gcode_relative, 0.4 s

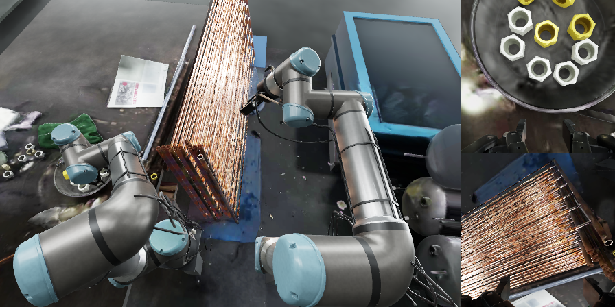R 457 31 361, 26 43 -87, -86 50 -1, 87. L 223 591 95, 1 0 -100, 98 -21 0, 48. Camera -164 45 1037, 51 4 -86, 11 -99 2

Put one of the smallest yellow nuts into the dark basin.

T1 G91 G1 X0.0 Y0.0 Z0.0 A0.0 B0.0 C0.0 S87.4
T2 G91 G1 X-54.9 Y-49.5 Z-22.3 A0.1 B-0.1 C3.2 S47.0
